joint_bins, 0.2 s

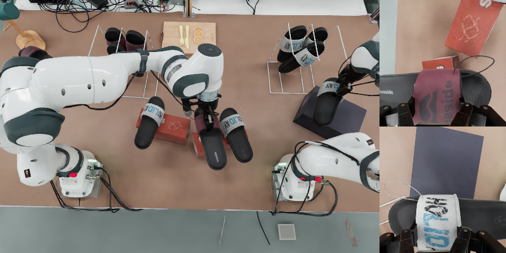R joints 17 -32 -40 -150 -22 114 105, 322 -670 230, -13 5 -99, -92 36 14, 59. L joints -74 17 3 -101 -18 113 -162, 141 -81 261, -27 -4 -96, 95 14 -28, 67. Camera -167 -11 1108, 33 0 -95, 1 -100 1

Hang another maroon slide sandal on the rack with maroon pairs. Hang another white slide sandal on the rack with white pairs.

128 128 128 128 128 128 128 55 128 128 128 128 128 128 128 79
